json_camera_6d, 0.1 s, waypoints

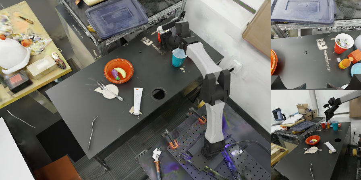R 170 -244 1129, -43 -28 86, 84 -47 26, 45. Camera 1071, 1 -46 -89
{"arm": {"position": [0.170, -0.244, 1.129], "rotation": [-0.333, -0.836, -0.435, 0.841, -0.472, 0.264], "gripper": 0.045}}

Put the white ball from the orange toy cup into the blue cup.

{"arm": {"position": [0.201, -0.248, 1.120], "rotation": [-0.353, -0.849, -0.394, 0.842, -0.471, 0.261], "gripper": 0.044}}
